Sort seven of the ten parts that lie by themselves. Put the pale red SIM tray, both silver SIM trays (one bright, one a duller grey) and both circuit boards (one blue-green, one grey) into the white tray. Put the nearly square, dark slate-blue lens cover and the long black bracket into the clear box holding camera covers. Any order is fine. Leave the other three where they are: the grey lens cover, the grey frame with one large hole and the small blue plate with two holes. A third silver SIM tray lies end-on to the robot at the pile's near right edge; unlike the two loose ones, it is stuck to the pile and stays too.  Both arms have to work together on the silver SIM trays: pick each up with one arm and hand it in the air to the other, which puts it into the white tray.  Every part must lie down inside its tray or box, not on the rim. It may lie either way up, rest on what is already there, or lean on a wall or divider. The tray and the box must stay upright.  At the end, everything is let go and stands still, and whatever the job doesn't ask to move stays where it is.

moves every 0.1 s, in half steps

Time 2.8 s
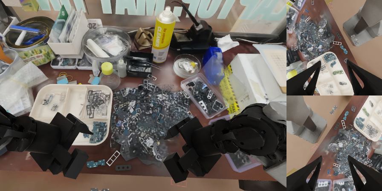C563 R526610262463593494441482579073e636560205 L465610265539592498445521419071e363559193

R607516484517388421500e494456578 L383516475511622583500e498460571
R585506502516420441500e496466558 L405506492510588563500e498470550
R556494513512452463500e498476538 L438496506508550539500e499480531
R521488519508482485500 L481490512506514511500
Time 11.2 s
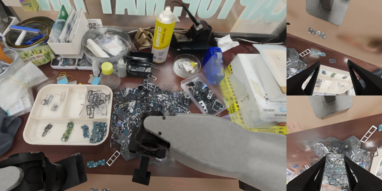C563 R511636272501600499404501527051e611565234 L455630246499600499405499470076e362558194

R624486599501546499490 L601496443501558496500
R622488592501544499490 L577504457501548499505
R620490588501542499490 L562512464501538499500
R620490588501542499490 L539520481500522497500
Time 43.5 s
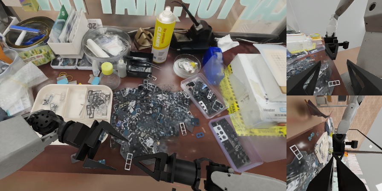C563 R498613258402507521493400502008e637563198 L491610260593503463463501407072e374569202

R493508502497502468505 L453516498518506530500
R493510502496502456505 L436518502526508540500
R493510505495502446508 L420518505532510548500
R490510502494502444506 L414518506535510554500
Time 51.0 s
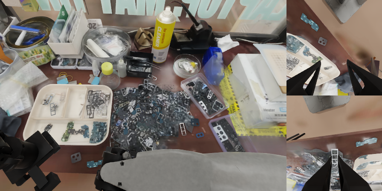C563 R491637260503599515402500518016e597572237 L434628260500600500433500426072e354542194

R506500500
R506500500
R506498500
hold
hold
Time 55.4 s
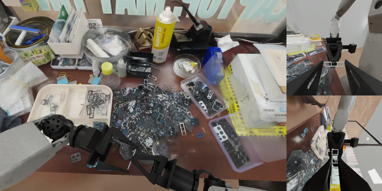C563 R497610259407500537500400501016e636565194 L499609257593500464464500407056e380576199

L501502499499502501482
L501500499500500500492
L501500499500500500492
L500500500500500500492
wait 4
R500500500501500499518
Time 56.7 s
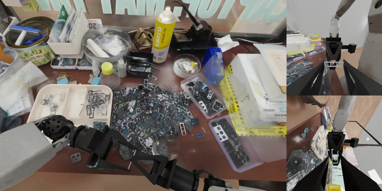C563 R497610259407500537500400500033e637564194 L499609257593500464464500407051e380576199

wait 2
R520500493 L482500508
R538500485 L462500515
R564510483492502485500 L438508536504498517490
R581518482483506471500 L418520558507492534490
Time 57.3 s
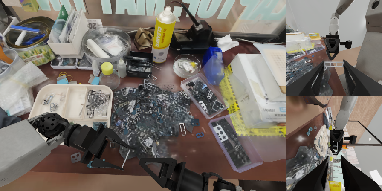C563 R504611257408507538494400504033e641559192 L493611259593506463463498407051e378573199

R570518494474508460500 L407524578513488555490
R554520506471510452500 L409524588516486566490
R537512512474510452500 L412522585516488569490
R532504518474510455500 L418518582516488566490e477456528
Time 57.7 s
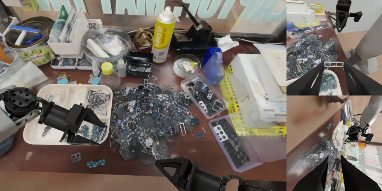C563 R515617256420546538462412527033e648548191 L474618276582551475475492403051e369562204

R533510517472510453500 L422522580516488566490e489466530
R536512517471510452500 L424524577514488564490
R533508517472512453500 L420526576513490566490
R529506518474510455500e478524536 L421516585516488566490
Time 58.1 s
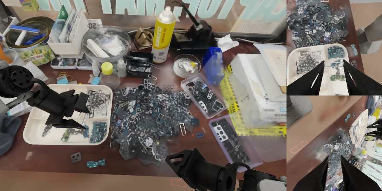C563 R525622258447580529436440549033e647547197 L458626290550586487487492401051e369556211

R521506516474510455500e467536545 L422512589517488564490
R518512513471510455500 L425514586516488566490
R517516508470508456500 L437530575513490557490
R520510523475510459500 L451540566512492546490
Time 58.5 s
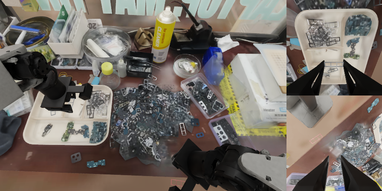C563 R531625259479597511426477563033e640554207 L442631305509600499497499400051e373552222

R517508520481508464500 L476552541507496525490e537522525
R511508515483506471500 L494562513500498508490e530534506
R506504511488504481500 L503560494
R503504511492504488500 L499552489
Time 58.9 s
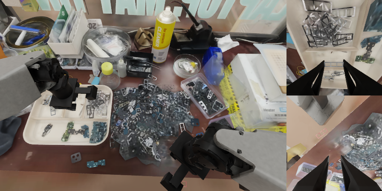C563 R534627261498600500426499567033e633557216 L441642309501600500499500400051e379556225

R500502506497502494500 L500532494
R500502503 L499518501
L499508501
hold
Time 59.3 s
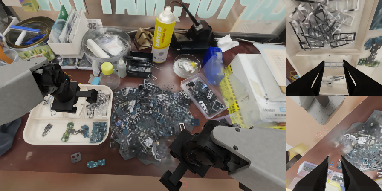C563 R535627261500600499426501568033e632557217 L440645308501600500499500400051e379558224

hold
hold
hold
L500500500501500501514
L500500500501500501514
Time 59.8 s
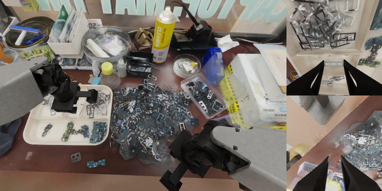C563 R535627261500600499426501568033e632557217 L440645309501600500499500400057e379558224

L500502500500500500510
hold
hold
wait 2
L500480500
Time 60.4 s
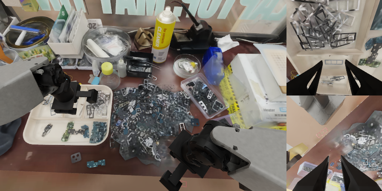C563 R535627261500600499426501568033e632557217 L440645308501600500498500400062e379557224

L501462499
L500426497500502500500
L496398502503504500500
L507416477504526501500
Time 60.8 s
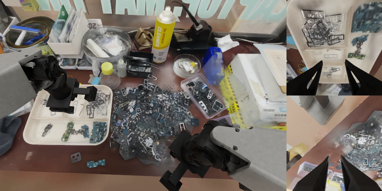C563 R535627261500600499426501568033e632557217 L442632306501600500494500400062e376553224

L522452449504548501500
L535490423500562500507
L538516408496562502507
L535514413499562501507e486506477
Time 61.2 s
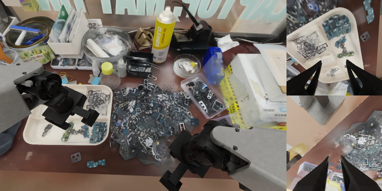C563 R535627261500600499426501568033e632557217 L449630292500600500454500411068e371549221

L537508420500560500500e488506478
L536512419500560500506
L534516415500560500500
L537512418500560500506
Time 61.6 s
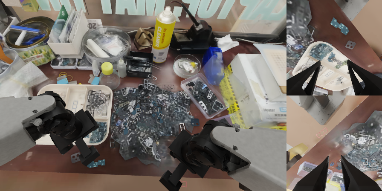C563 R535627261500600499426501568033e632557217 L457633275500600500420500440074e369550218

L537508420500560500500
L536508427500558500505
L536510427500556500500
L529520448501544499500e506526484
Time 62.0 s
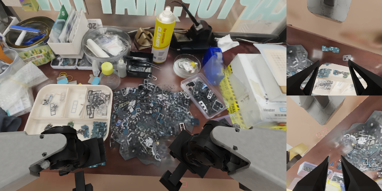C563 R535627261500600499426501568033e632557217 L463636260499600500403499476079e369551217

L524532462501532499500e512536481
L514542475499516499500
L503546476494506500500
L498530496
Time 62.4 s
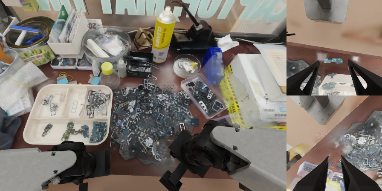C563 R535627261500600499426501568033e632557217 L466643255501600499401500486079e371556214

L499516504e505518488
L500506506e504514490
L501506496
L498506490
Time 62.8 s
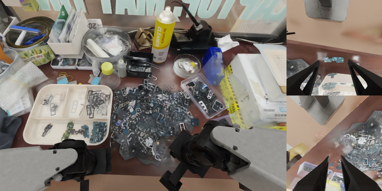C563 R535627261500600499426501568033e632557217 L466644257501600500401501486079e371558213

L498502496
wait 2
L500502503
L499506504
L502508504
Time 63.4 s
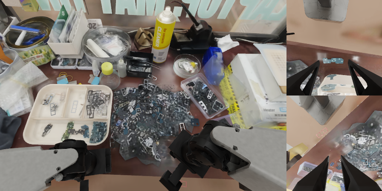C563 R535627261500600499426501568033e632557217 L466645257500600500401500486079e371558213

L503508503
L504508501
L503508500
L501510499
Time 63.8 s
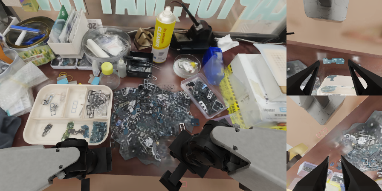C563 R535627261500600499426501568033e632557217 L466646258500600500401500486079e372559213

L501510499e504512490
L503510497e504514490
L501512493
L500500500
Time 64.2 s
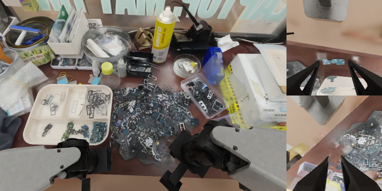C563 R535627261500600499426501568033e632557217 L466647258500600500401500486079e372560212

L500500500
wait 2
L500504500500500500492
L500506500500500500492
L501504499500500500474
L504504498500500497478
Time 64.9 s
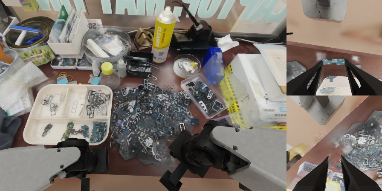C563 R535627261500600499426501568033e632557217 L466647258500600500401500487060e372560212

L504504498500500497489
L500504497500500500492
L500504497500500500492
L500504497500500500492
L500496497
L500484497
L500460497
L501438499
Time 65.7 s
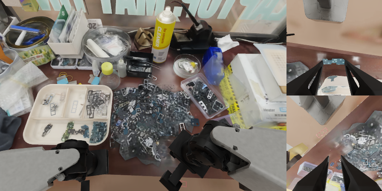C563 R535627261500600499426501568033e632557217 L466644255500600498401500487059e372559212

L500452506
L499474516
L498492509
L497496503
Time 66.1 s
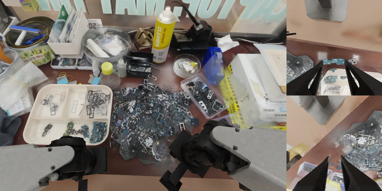C563 R535627261500600499426501568033e632557217 L467639257501600500401501487059e371557213

hold
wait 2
R509500514500510500500 L493486507
R515500528500520503500 L487472515
R531502549497536506506 L460468547500506500490
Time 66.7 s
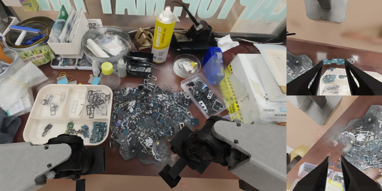C563 R535627265498600499433499574034e632557217 L465637258501600498401500488059e370556213

R544502564496548507506 L439468577503512500490
R562508578496560507510 L417474597504512501490
R566508585495566509507 L409478601503512503490
R563510579493562507508 L415494593501512501490
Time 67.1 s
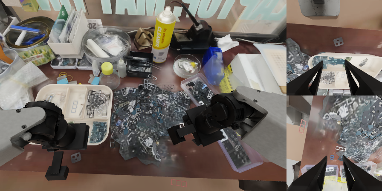C563 R545627282490599499470498595045e633557214 L450632274501600499400501497059e366549214

R557510571493556507506 L426506584501510501490
R544516553496546507507 L452534553501506501490
R535522542495538506500 L480556522
R518532519494522503500 L499554501
